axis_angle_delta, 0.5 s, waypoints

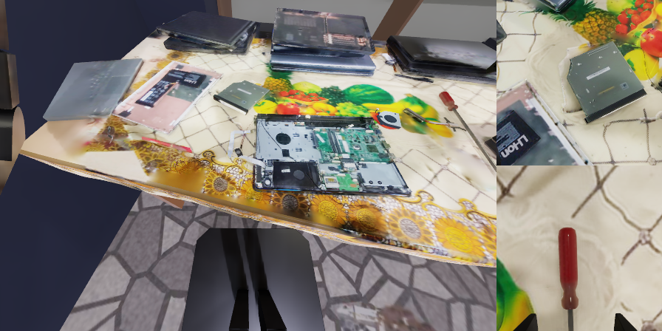R 615 -627 112, 33 -9 -94, -27 -96 0, 43. L 616 219 246, 37 -66 -65, -87 -49 1, 99. Base. Camera 219 27 295, 50 0 -87, 1 -100 0

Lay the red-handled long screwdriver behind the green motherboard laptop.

right position: 0.6 0.2 -1.4; rotation: 0.10 -0.92 0.37 1.3; gripper: 4.4
left rotation: 0.81 0.36 -0.46 0.1
base: 0.0 0.0 0.0
